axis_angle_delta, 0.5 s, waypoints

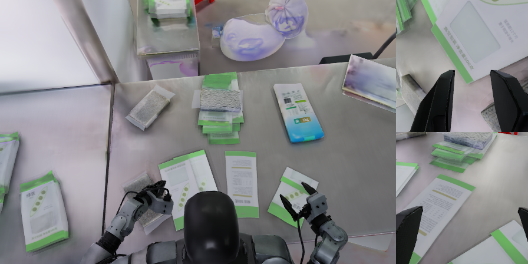R 176 -276 163, 87 40 -29, 40 -92 -5, 82. L 236 163 95, 57 -43 -70, -64 31 -71, 29. Camera -17 29 1001, 46 0 -89, -5 -100 -2

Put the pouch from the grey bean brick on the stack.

left position: 0.0 0.4 -1.9; rotation: 0.07 0.77 0.64 23.5; gripper: 3.0
